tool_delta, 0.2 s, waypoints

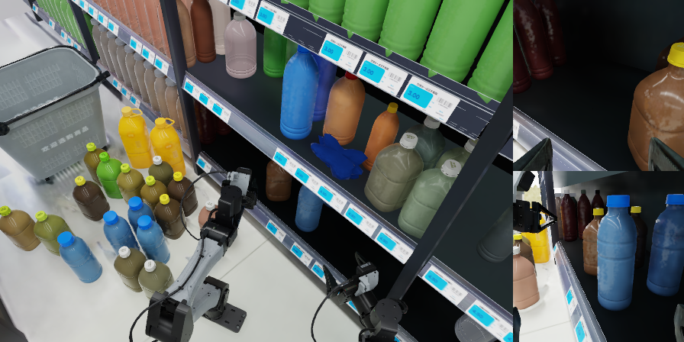R 230 912 465, -38 -5 92, 92 -1 38, 98. L -39 902 745, 20 18 96, 98 3 -21, 62. Camera 1197, 0 75 66, 100 0 0

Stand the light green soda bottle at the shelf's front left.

R500500500500500500501 L506426504520495493501
